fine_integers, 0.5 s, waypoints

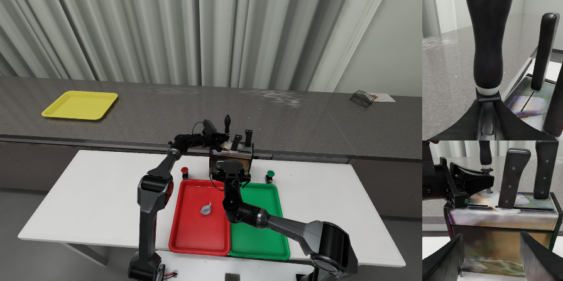R 355 18 263, 96 2 -28, 2 -100 0, 48. L 535 36 245, 49 -85 -19, -87 -50 0, 10. Camera -120 74 894, 69 3 -72, 6 -100 1
35481,1771,26312,-25045,-214,-18758,4825,53495,3642,24472,17556,-10227,14477,956

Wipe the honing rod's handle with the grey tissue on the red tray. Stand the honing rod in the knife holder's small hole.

35480,1773,26315,-25045,-214,-18774,4808,52944,3445,24311,17190,-10492,14264,0
